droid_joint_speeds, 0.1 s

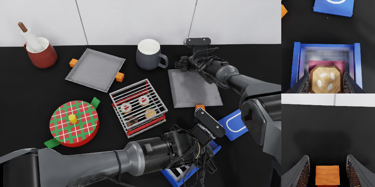R joints 9 128 -86 -38 8 42, 571 -217 20, 74 5 -67, 7 -100 0, 44. L joints -71 126 -100 17 40 -28, 228 -196 45, 33 -42 -85, -78 -62 1, 41. Camera 16 -37 628, 56 0 -83, 1 -100 0

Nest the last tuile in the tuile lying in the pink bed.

[0.00, 0.00, 0.00, 0.00, 0.00, 0.00, 0.55, 0.00, 0.00, 0.00, 0.00, 0.00, 0.00, 0.56]
